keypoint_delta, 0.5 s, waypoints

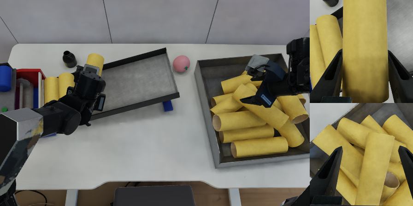R 283 643 385, -42 83 37, 52 -11 85, 75. L -201 710 411, -12 68 73, 96 28 -10, 54. Camera 863, 1 88 47, 100 -1 0

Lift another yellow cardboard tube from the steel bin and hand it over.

R508503494515512519547505505 L510498517445508490468519454
